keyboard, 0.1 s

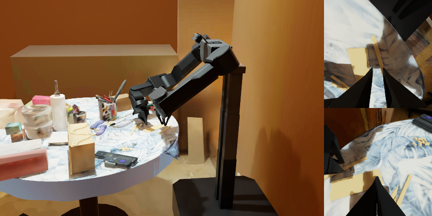R -93 748 1797, 34 67 -66, -88 -1 -47, 0. L 12 756 1809, 2 100 1, 68 -1 -73, 23. Camera 796, 0 34 94, 100 0 0

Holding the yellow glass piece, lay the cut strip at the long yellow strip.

R> a1 f1 j1 L> f1 q2
